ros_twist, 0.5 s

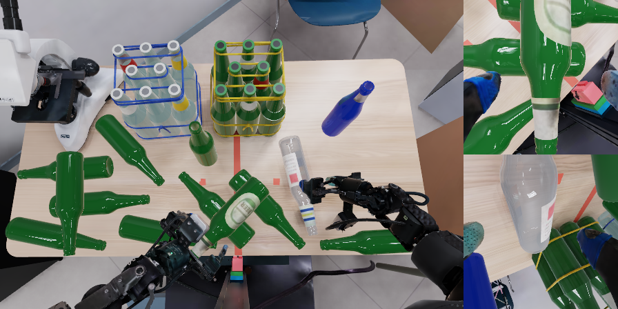R 274 -210 92, 32 48 -82, -17 88 45, 92. L 150 63 151, 39 -57 -73, -70 -70 17, 92. Camera 155 -4 873, 25 2 -97, -1 -100 -2

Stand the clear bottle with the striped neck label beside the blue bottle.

right_twist: {linear: {x: 0.018, y: 0.037, z: -0.058}, angular: {x: 0.00, y: -0.01, z: -0.01}}
right_gripper: {position: 0.077}
left_twist: {linear: {x: 0.000, y: 0.000, z: 0.000}, angular: {x: 0.00, y: 0.00, z: 0.00}}
left_gripper: {position: 0.093}
